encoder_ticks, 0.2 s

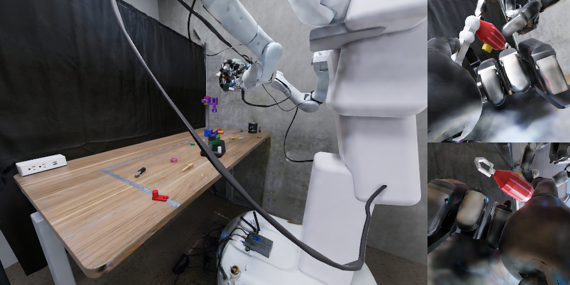R joints -61 -42 5 -145 -5 -8 25, 443 -23 448, 18 85 -49, -88 -8 -47, 45, tips -26 -134 246, -25 -191 247, -5 -143 145, 21 -137 143, 37 -147 131. L joints -57 47 146 -162 148 -63 -62, 448 41 436, 64 -29 71, 34 -73 -59, 8, tips -38 157 226, -39 177 225, -20 155 132, 0 156 130, 15 166 116. Camera 20 779 294, 52 -82 -26, -84 -54 0
1349,1567,2105,401,1990,1955,2336,45,-26,-134,246,-25,-191,247,-5,-143,145,21,-137,143,37,-147,131,1398,2584,3714,202,3726,1329,1340,8,-38,157,226,-39,177,225,-20,155,132,0,156,130,15,166,116

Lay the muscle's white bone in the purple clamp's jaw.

1355,1569,2086,403,1979,1948,2326,48,-26,-134,246,-24,-190,246,-5,-142,145,21,-138,143,37,-147,131,1398,2584,3714,202,3726,1329,1340,0,-39,157,226,-39,177,225,-20,155,132,0,156,130,15,166,116
